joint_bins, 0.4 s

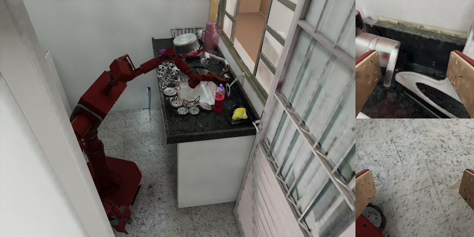R joints 117 -76 -86 -76 18 53 -10, 418 -406 -459, 31 1 -95, 2 -100 0, 74. L joints -56 54 50 -78 -40 65 -114, 870 621 101, 65 66 -37, 72 -70 0, 54. Base. Head 45 46. Camera 912 -1051 1161, -18 72 -67, 97 25 0

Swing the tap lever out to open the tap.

128 128 128 128 128 128 128 255 129 130 128 129 127 128 128 187 128 128 128 128 128
